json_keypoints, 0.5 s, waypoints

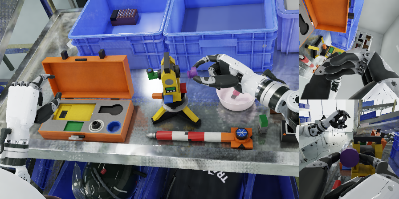R 558 -130 195, -9 100 3, 100 9 2, 30, tips 14 100 191, 12 159 201, -3 112 149, -21 118 147, -39 122 154. L 517 217 222, 68 -71 -19, 34 7 94, 40, tips 74 104 182, 67 169 187, 66 116 142, 83 113 134, 100 129 128. Camera 3 -176 721, 66 21 -72, 10 -98 -19
{"right": {"points": [568.6, -249.6, 191.7, 533.3, -132.2, 194.5, 582.9, -127.9, 195.5], "thumb": [13.9, 99.5, 190.8], "index": [12.2, 158.7, 200.6], "middle": [-3.2, 112.5, 148.6], "ring": [-20.8, 117.6, 146.8], "little": [-39.5, 122.3, 153.6]}, "left": {"points": [435.6, 301.9, 244.7, 527.5, 219.2, 250.0, 507.2, 214.9, 193.5], "thumb": [73.9, 104.0, 181.5], "index": [66.5, 168.9, 186.8], "middle": [65.7, 116.3, 142.4], "ring": [82.9, 113.2, 133.9], "little": [99.6, 129.2, 127.5]}}

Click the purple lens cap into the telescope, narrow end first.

{"right": {"points": [608.8, -232.4, 153.0, 588.7, -114.7, 169.0, 608.6, -113.0, 168.9], "index": [12.2, 158.6, 200.6]}, "left": {"points": [435.6, 301.5, 244.2, 528.5, 219.0, 251.7, 506.1, 214.5, 190.1], "thumb": [74.0, 105.1, 181.3], "index": [66.6, 167.8, 186.7]}}
